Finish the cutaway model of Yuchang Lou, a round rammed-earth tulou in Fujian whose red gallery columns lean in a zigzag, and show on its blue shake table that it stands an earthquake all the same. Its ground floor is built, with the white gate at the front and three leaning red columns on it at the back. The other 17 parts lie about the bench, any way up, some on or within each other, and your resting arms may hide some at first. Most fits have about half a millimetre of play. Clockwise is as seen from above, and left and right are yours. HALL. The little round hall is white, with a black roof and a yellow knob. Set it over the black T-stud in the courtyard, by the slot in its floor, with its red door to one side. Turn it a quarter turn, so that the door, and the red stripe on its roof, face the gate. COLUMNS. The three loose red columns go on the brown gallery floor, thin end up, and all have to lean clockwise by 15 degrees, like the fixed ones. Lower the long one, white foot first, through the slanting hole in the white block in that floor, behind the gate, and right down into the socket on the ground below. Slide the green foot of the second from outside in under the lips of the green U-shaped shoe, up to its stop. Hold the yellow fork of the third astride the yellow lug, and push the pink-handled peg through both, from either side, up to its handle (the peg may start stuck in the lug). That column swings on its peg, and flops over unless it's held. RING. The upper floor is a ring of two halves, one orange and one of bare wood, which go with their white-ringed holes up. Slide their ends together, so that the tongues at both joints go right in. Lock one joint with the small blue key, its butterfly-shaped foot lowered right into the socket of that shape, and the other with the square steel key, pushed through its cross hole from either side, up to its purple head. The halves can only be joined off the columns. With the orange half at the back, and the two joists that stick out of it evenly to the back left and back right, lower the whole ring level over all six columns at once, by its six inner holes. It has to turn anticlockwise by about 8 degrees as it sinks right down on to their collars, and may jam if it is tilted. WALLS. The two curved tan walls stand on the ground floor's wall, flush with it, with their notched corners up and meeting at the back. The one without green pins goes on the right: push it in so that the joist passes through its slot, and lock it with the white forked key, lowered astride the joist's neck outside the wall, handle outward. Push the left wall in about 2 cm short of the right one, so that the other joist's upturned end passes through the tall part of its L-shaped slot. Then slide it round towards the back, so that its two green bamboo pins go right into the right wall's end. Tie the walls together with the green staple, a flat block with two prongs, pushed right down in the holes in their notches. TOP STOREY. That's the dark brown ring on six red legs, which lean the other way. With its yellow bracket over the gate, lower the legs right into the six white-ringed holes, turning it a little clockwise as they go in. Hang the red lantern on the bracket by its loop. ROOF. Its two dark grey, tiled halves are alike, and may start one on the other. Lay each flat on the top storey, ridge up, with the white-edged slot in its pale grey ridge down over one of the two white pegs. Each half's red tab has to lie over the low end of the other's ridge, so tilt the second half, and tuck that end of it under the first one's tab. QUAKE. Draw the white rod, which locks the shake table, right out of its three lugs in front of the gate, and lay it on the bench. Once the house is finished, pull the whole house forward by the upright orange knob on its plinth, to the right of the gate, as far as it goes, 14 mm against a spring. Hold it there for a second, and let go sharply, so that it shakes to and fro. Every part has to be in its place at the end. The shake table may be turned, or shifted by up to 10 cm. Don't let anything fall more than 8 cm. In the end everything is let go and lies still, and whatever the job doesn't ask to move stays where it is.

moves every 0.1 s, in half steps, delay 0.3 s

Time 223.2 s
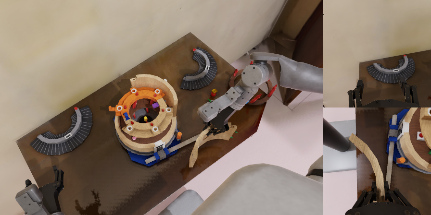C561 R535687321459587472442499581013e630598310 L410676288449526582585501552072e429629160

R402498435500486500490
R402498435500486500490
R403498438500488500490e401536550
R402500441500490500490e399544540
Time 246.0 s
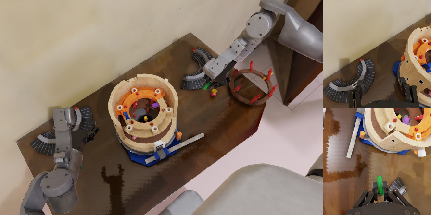C561 R537667358455587483436481574010e625600316 L434668321484550585599504516072e422634189

R407486504461514539492e457576524 L444534409512474503500e522486431
R385494509474508525492 L448524424510480503500
R372504521491502509492 L457522437508484502500
R364492530 L464514451505488504500
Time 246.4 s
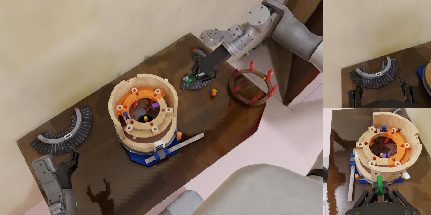C561 R521657357427559466454495589010e619609320 L419673301460532586591503542072e426633169

R366494538 L470514461501492503500
R381498540 L482508478
R393504537 L491506491
R414514536 L495502496
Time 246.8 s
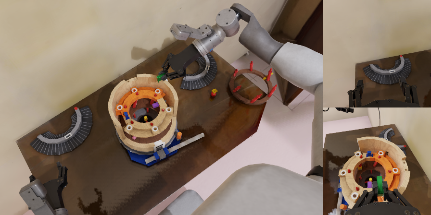C561 R496658361422551463456498590010e602622327 L412675290451526583586501551072e428629162

R430520531 L495502496
R456534521e438488508 L495502496
R474544512e458492504 L495502497
R493548510 L496502498
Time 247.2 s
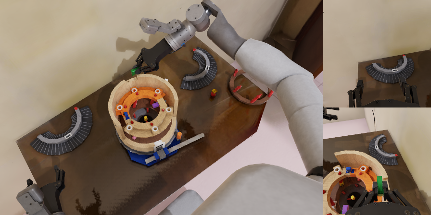C561 R476659369422550463456497590010e580625333 L410676288450526583586501552072e428628161

R498542504
R501526503
R502516501
R501508498
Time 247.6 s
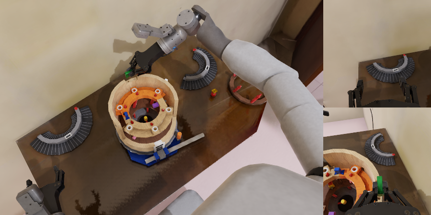C561 R471666371422550463456497590010e572624333 L410676288450526582585501552072e428628161

R501506498
R501506498
R502504501
hold
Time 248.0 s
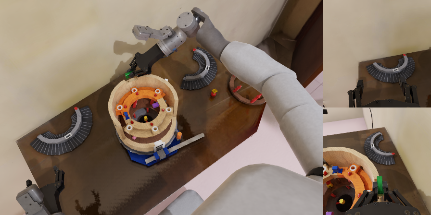C561 R471668371421550463456497590010e571624333 L410676288450526582585501552072e428628160

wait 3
R501504498498502499492
R502506496
R502504496
R499502497
R498504499
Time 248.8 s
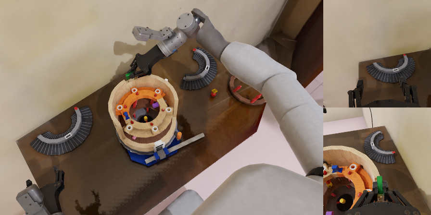C561 R471670371422550463457498590010e571625333 L410676288450526582585501552072e428628160

R498504499e503490504
R498504499e505488504
R504508502
R502504501
